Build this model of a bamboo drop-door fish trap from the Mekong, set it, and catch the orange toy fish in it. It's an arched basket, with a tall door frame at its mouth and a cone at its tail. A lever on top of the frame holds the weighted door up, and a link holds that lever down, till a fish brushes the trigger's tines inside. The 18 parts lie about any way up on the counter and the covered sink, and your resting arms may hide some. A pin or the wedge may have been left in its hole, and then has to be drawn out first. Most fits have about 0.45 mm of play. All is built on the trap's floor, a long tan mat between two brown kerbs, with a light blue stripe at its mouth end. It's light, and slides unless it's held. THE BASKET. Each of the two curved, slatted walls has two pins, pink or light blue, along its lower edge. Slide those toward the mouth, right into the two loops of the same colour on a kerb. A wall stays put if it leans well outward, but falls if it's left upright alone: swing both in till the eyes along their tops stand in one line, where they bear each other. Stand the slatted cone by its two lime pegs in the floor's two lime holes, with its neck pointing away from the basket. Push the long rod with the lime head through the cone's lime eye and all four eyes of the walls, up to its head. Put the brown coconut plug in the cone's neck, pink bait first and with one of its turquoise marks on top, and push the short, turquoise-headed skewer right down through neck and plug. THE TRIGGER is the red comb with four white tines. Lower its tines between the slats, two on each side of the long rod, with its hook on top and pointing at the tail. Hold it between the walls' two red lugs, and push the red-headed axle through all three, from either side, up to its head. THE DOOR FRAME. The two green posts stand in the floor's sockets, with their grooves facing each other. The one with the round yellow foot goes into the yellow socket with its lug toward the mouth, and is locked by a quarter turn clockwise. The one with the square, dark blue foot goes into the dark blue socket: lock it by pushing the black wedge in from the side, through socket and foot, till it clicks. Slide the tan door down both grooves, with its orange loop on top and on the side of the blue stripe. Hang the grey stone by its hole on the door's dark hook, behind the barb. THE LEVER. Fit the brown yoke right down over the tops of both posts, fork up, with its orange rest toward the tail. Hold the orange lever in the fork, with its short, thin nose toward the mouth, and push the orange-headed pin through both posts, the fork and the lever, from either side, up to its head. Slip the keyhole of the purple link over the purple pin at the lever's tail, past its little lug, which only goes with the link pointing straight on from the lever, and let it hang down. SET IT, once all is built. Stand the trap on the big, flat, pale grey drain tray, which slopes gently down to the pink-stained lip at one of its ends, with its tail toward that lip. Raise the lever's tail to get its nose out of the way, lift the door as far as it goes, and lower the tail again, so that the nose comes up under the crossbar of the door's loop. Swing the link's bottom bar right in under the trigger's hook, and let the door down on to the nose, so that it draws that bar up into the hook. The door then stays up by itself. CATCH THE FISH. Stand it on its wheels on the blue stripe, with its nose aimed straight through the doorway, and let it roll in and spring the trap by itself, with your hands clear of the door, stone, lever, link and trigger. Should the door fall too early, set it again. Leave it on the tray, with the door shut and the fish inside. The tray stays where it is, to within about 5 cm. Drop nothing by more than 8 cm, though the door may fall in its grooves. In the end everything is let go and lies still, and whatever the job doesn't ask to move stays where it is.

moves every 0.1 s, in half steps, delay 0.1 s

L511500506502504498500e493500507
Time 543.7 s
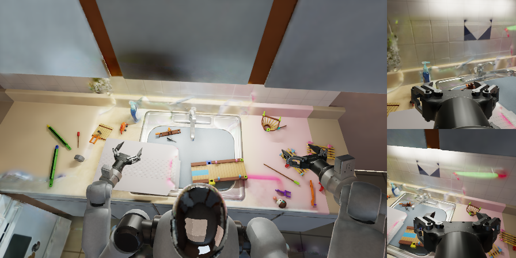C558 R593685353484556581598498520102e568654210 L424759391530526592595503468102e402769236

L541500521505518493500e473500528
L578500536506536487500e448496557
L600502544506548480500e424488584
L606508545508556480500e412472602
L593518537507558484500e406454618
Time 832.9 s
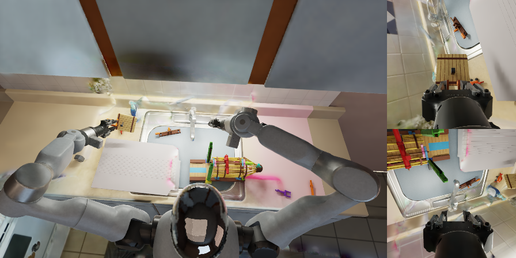C558 R522730400465579550410457505038e613649305 L398757419531564570468576444034e385651294

L548484485513526528490
L550484484513526528490
L550484484511524526490
L550482484511524526490
L548482483513526528490
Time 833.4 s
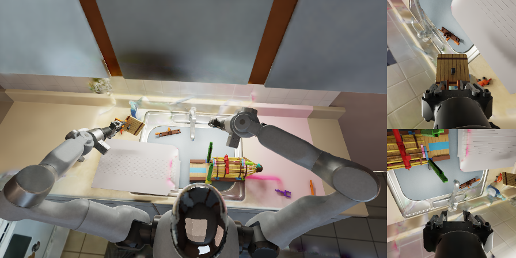C558 R522730400465579550410457505038e613649305 L409753415530564570439570463034e391646291

L548482483513526528490
L550484484511526526490
L550482484511526526490
L548482485513524528490
L548482485513524528490
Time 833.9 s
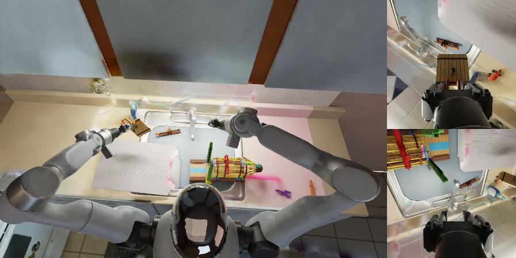C558 R522730400465579550410457505038e613649305 L420749411530564571417553487034e397640288

L550484482511526528490
L548482485513526528490
L548482485513526526490e524484487
L548484483511526526490
L544482486513524528490
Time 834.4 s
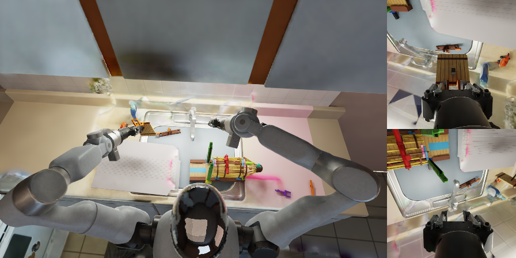C558 R522730400465579550410457505038e613649305 L432745407530564571406531513034e405635285

L546484485513524528490
L548486483511524528490
L546484485511526528490
L546482485513526528490
L548482483513526524490
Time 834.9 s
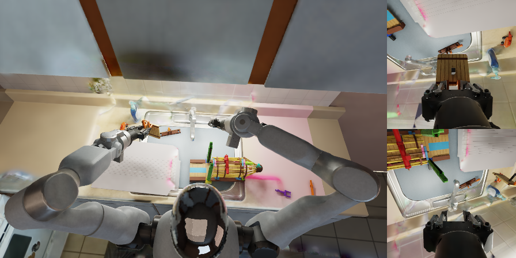C558 R522730400465579550410457505038e613649305 L443740403530563572407503536034e413630282

L551482480510526522490
L559482477509530515490
L566484473505534507490
L539490482502520502490
L540488484502518498490e478508492
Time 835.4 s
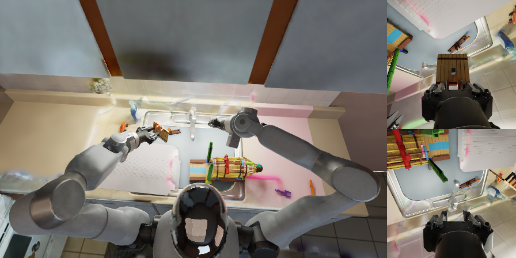C558 R522730400465579550410457505038e613649305 L457737398539563567420488558034e418628279

L554486475501526494490e471512495
L551488478501524494490
L549486480501524494490
L558486475499528494490
L549488480499524494490
